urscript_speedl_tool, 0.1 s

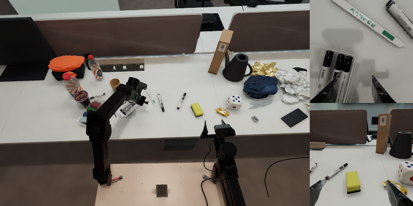R 293 807 395, -7 0 100, 100 0 7, 88. L -123 892 599, 19 91 36, 87 1 -49, 42. Camera 969, -2 84 54, 100 2 0

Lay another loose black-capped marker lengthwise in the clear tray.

speedl(in_tool([0.000, 0.000, 0.000, 0.00, 0.00, 0.00]), a=5) # right
rq_move(0) # right
speedl(in_tool([0.049, 0.212, 0.004, 0.48, 0.16, -1.01]), a=5) # left
rq_move(132) # left
